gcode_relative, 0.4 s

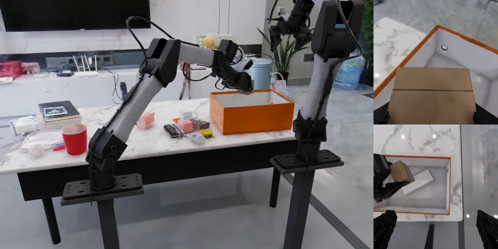R 277 -355 313, 51 1 -86, -1 -100 -1, 94. L 365 -252 147, 35 -74 -57, -89 -45 5, 49. Camera -694 234 456, 90 -20 -38, -22 -97 -1

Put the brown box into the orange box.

T2 G91 G1 X5.9 Y-23.8 Z-60.0 A1.6 B0.3 C-0.4 S5.5
